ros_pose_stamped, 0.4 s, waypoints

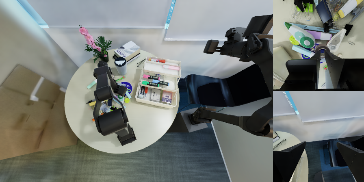R 328 -360 286, 71 -27 -64, -38 -93 -2, 86. L 316 259 63, 9 -7 -99, 64 77 0, 12. Camera 12 182 652, 41 -10 -91, -23 -97 1
right_pose: {position: {x: 0.3277, y: -0.3603, z: 0.2856}, orientation: {x: 0.889, y: -0.179, z: 0.416, w: 0.070}}
right_gripper: {position: 0.0860}
left_pose: {position: {x: 0.3158, y: 0.2587, z: 0.0634}, orientation: {x: 0.339, y: 0.939, z: -0.019, w: 0.055}}
left_gripper: {position: 0.0116}

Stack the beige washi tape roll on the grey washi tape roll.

right_pose: {position: {x: 0.3277, y: -0.3603, z: 0.2853}, orientation: {x: 0.889, y: -0.178, z: 0.416, w: 0.071}}
left_pose: {position: {x: 0.3185, y: 0.2597, z: 0.0665}, orientation: {x: 0.338, y: 0.939, z: -0.019, w: 0.055}}
left_gripper: {position: 0.0215}
